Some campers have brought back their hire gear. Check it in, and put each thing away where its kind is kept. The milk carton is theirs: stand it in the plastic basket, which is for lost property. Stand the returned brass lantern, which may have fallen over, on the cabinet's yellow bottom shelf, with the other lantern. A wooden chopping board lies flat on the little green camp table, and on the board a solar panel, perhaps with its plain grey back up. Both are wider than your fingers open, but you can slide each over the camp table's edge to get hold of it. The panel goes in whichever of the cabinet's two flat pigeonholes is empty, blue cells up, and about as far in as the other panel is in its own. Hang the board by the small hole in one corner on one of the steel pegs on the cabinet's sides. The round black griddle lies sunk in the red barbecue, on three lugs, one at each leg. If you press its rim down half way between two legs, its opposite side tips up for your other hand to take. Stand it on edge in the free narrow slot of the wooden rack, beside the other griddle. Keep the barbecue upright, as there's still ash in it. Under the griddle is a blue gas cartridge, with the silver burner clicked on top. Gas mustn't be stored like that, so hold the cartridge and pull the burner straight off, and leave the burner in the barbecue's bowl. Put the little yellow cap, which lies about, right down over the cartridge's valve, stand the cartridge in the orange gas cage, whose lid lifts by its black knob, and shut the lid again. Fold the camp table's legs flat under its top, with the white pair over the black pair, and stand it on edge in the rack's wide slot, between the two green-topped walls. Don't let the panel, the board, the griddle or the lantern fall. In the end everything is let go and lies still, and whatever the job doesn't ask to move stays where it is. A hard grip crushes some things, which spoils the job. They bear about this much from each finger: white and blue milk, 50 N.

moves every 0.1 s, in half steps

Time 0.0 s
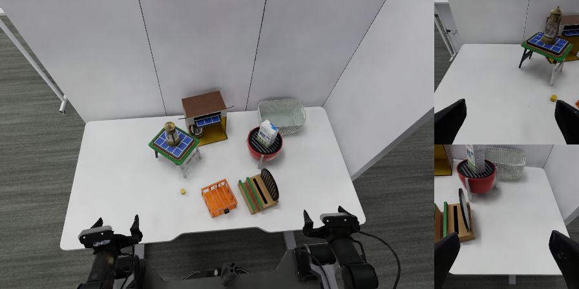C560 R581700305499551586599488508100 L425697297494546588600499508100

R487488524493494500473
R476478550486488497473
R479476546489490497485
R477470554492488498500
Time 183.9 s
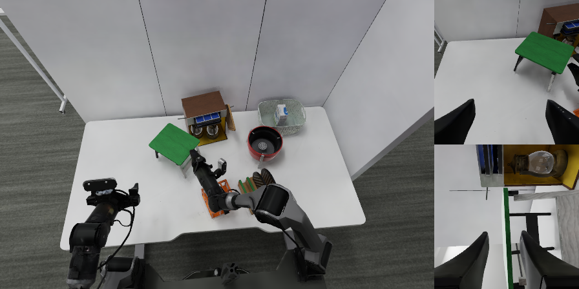C560 R475724369456508589503600492034 L426689321500562578600500500079

R486504534497500499500
R487508536
R485508533497498495500
R485508533499498494500
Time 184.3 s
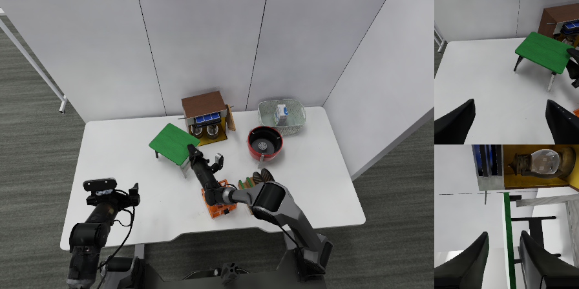C560 R473724376457509590502600491034 L426689321500562578600500500079

R489508525499498494500
R494506513500496496500
R497506507
R495498510500496496476
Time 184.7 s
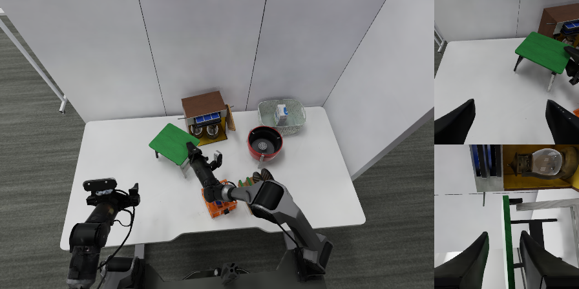C560 R472724377456509590502600491028 L426689321500562578600500500079

R492494514500498496476
R492490517500498496488
R493486519
R498488515499500498490
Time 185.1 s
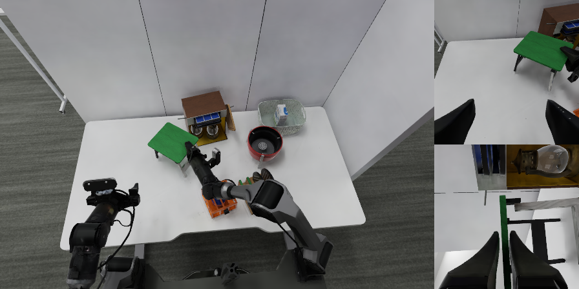C560 R470723379456509589503600492008 L426689321500562578600500500079

R500494512499500498490
R501500506499500498495
R503498505499500498495
R503498505499500498495
R503498505
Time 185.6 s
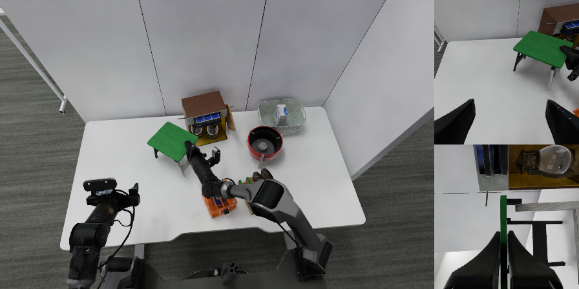C560 R470722380456509589503600491006 L426689321500562578600500500079

R502500503
hold
hold
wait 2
R503470501
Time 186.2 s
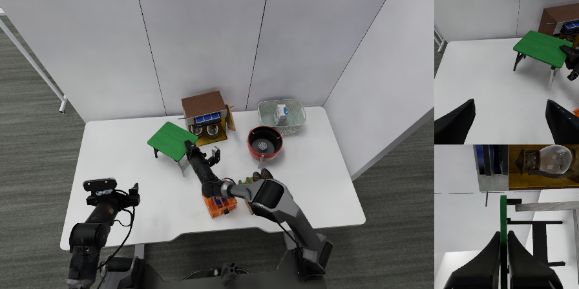C560 R470722380456510589504600491006 L426689321500562578600500500079

R502440499
R502444499
R514434480504500507495 L504496519502500496460
R526424461507498512495 L510490536506500491460
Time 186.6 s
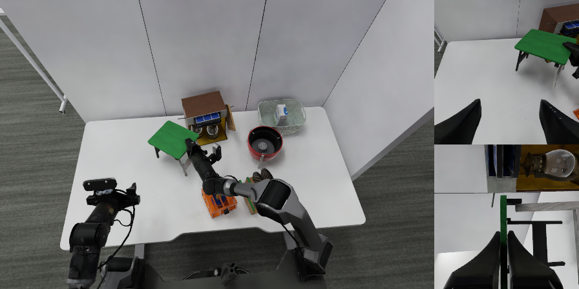C560 R472717379456514589507599488006 L426689321501562579600499500055

R536416448508498514495 L515486552510500489460
R526430458508498514495 L512490542509500492460
R533434461508498516495 L515488552510498489468
R547438462509496518495 L522486566512498486486
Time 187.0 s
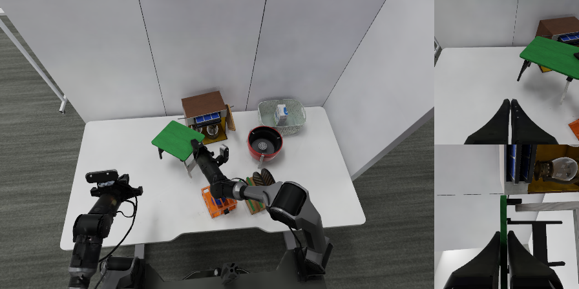C560 R479710373455512588505599488006 L428687329504558581600494500000

R562436460508496521495 L525484580516498483500
R544442469509496518495 L516486561514498489500
R551444481505498520495 L517486562514498489500
R564448487503498524495 L521488569515498486500
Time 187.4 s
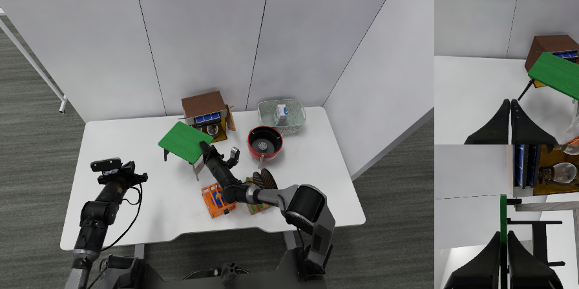C560 R488705369452510587499599488006 L432685339507551586599486500000

R579450487498496527495 L525488580518498484500
R558458491500496523495 L518490561514500489500
R537456492497496525495 L521490565516500488500
R527454491492494529495 L523492573517500485500
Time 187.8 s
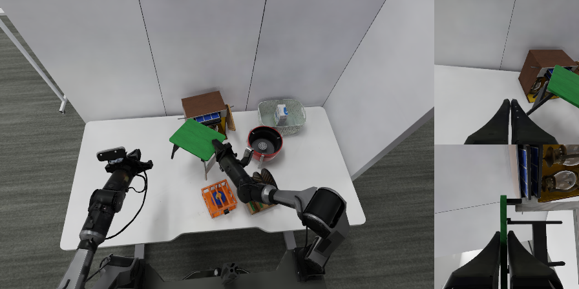C560 R498701368451509587489598484006 L435684350510544589598480499000

R527452491489494532495 L528488584521498480500
R515454498489494535495 L530494587521498478500
R500458504489494535495 L531498586523498477500
R494462509489494532495 L528496577523500479500
